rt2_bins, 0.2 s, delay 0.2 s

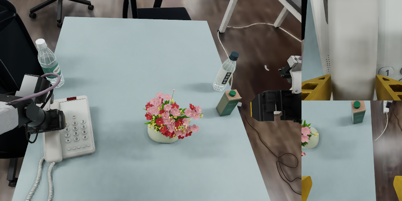R 275 -362 323, 47 -2 -88, -4 -100 0, 94. L 389 252 78, 37 1 -93, 15 -99 5, 45. Camera 5 -8 737, 59 -10 -81, -6 -100 7

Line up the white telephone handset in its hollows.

0 128 128 128 128 128 128 0 128 128 128 128 129 129 255
